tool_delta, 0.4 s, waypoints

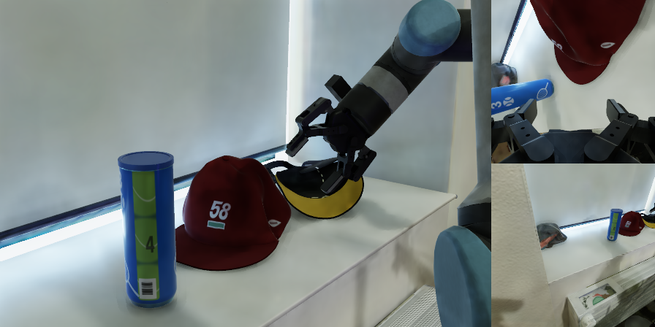R 101 268 931, -68 69 -26, 65 72 24, 85. Camera 411, 0 27 96, 100 0 0

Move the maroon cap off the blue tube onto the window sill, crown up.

R501498497500501500501
